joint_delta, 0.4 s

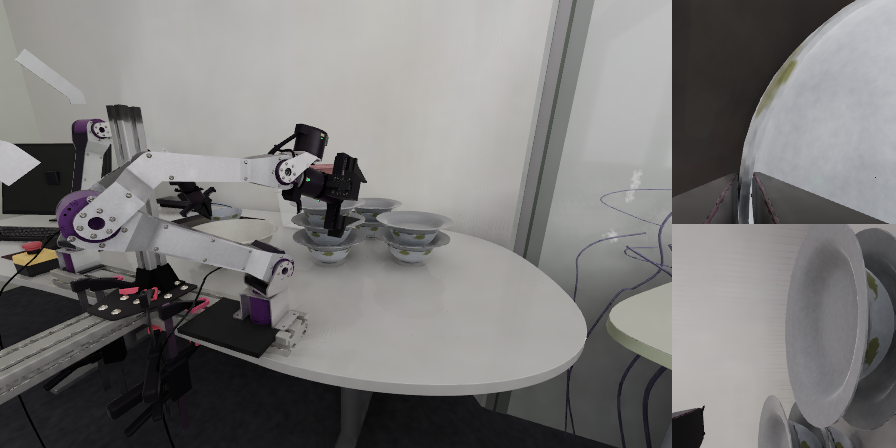R joints -23 30 24 -13 2 86, 242 -398 231, 86 -39 -34, -35 5 -94, 89. L joints 1 107 69 -24 4 -83, 437 291 82, 47 -5 -88, 88 -9 47, 4. Camera -372 -583 348, 90 36 -27, 37 -93 0

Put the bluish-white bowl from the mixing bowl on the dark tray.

R482511506499488535500 L504517480535509505496
